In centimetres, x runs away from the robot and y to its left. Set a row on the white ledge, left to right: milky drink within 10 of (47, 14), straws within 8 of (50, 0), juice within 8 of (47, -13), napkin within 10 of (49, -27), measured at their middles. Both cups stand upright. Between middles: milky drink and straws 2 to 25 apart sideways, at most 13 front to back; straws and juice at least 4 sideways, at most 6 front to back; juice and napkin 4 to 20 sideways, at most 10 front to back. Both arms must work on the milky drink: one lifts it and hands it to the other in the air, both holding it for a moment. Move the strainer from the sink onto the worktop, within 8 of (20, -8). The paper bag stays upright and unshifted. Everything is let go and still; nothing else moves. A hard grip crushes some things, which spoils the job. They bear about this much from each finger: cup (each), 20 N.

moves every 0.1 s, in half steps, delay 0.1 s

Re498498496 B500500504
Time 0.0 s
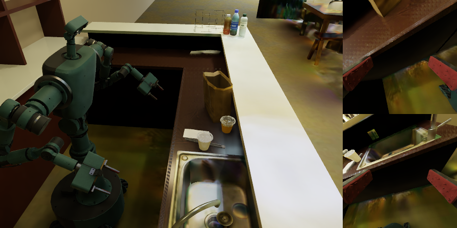C535 R440707419588547491474530408086e307693442 L480717622572569489455533417086e377712659 E500543

R494510503504498502500e489492487
R488512503506496501500e479482474
R482514502508496501500e468472459
R478514502512494501500e462460445
R472516505516492502500e459450432
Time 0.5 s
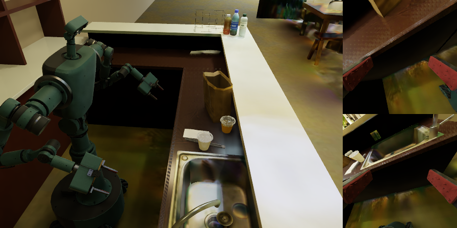C535 R437708419589546497478537410086e302686433 L480717622572569489455533417086e377712659 E500543

R466516505520492504500e458436420
R464512506525492506500e459422410
R461508508531492507500e466410403
R459504510535492509500e476396398
R459500512539492510500e491384390
